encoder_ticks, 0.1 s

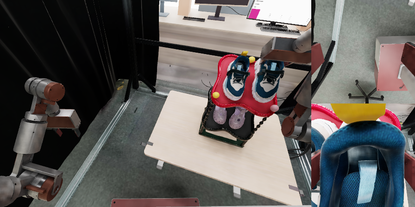R joints 161 -72 -88 -98 2 128 3, 602 -491 507, 63 -23 -74, -31 -95 3, 76. L joints -115 -87 105 -108 -11 133 -19, 465 423 198, -3 2 -100, -2 -100 -2, 84. Torso joints 0. Base. Camera 60 -2 830, 69 -1 -72, -1 -100 0
3879,1233,1051,934,2070,3504,2080,76,735,1055,3245,821,1920,3560,1833,84,0,0,0,2048

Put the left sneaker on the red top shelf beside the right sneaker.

3852,1235,1057,970,2060,3456,2091,36,735,1055,3245,821,1920,3560,1833,84,0,0,0,2048
